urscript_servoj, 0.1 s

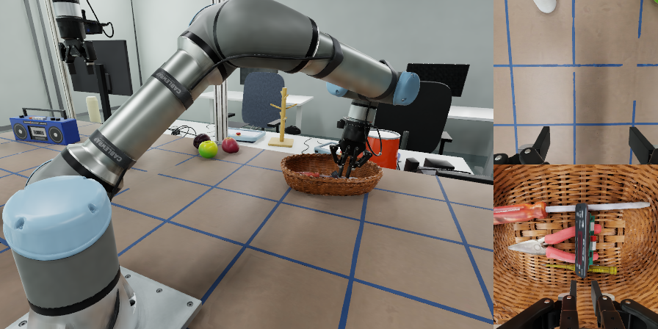R joints 58 -41 56 -95 -88 -52, 709 -653 69, -13 11 -99, 34 -93 -15, 20. L joints -92 -88 -89 -92 89 -2, 479 221 356, 2 -3 -100, 0 -100 3, 87. Camera -184 -728 420, 84 40 -36, 43 -90 1
servoj([1.0183, -0.7179, 0.9735, -1.6602, -1.5291, -0.9141]) # right
rq_move(198) # right
servoj([-1.6025, -1.5332, -1.5619, -1.6030, 1.5485, -0.0389]) # left
rq_move(2) # left

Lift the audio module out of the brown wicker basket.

servoj([0.9782, -0.7037, 1.0237, -1.6928, -1.4184, -0.9673]) # right
rq_move(200) # right
rq_move(0) # left
